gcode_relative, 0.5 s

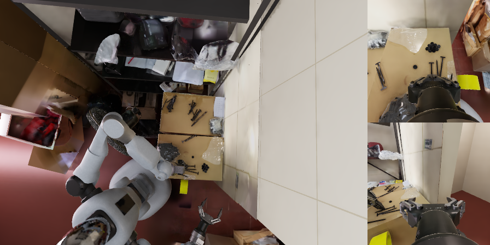R 420 -342 179, 92 27 -29, 28 -96 0, 102. L 432 -90 60, 34 -32 -88, -69 -73 0, 3. Camera 497 26 1415, 8 9 -99, 75 -66 0

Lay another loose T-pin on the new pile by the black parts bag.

T2 G91 G1 X1.0 Y0.1 Z24.2 A-0.1 B-0.1 C0.0 S0.0
